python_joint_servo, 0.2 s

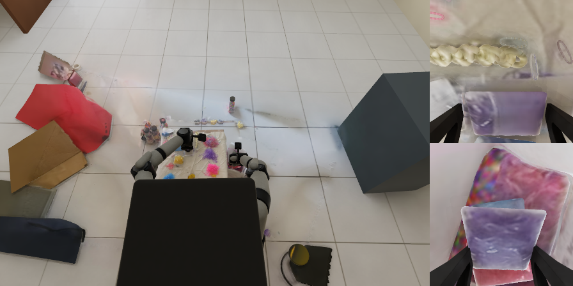R joints -55 10 -101 -36 120 14 15, 520 -176 87, 40 -2 -91, -5 -100 0, 48. L joints -56 22 -61 -73 -17 39 -71, 546 125 239, 3 0 -100, -100 -3 -3, 68. Camera -154 -15 1420, 52 -1 -85, -1 -100 1
right.servo_j([-0.962, 0.175, -1.763, -0.623, 2.088, 0.245, 0.261])
right.gripper.move(0.048)
left.servo_j([-0.985, 0.388, -1.060, -1.270, -0.291, 0.680, -1.245])
left.gripper.move(0.068)

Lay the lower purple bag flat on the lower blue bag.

right.gripper.move(0.064)
left.servo_j([-0.985, 0.387, -1.059, -1.269, -0.291, 0.679, -1.245])
left.gripper.move(0.044)
